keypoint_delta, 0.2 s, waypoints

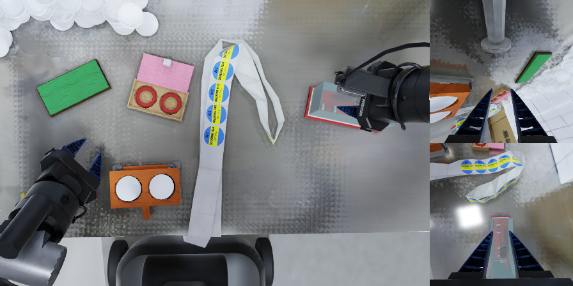R 290 712 130, -33 93 13, 21 -6 98, 35. L -230 773 29, 12 81 57, -62 -38 68, 39. Camera 839, 4 100 6, 100 -4 0

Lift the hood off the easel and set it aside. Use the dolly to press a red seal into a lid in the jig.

R524480503519506477518511487 L450497451495499503503502498
